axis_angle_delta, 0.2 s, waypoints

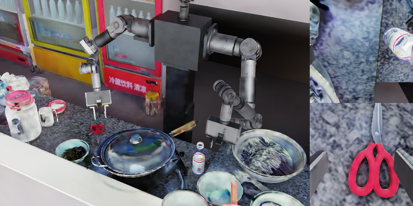R 353 -366 101, 41 35 -84, 69 -72 4, 54. L 459 417 257, 2 -2 -100, 1 -100 2, 80. Camera 1718 737 1381, -73 -39 -56, -47 88 0

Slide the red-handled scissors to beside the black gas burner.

right position: -0.3 -0.9 -0.8; rotation: 0.89 0.01 -0.45 1.1; gripper: 5.4
left position: 0.0 0.0 0.0; rotation: -0.49 0.16 -0.86 0.1
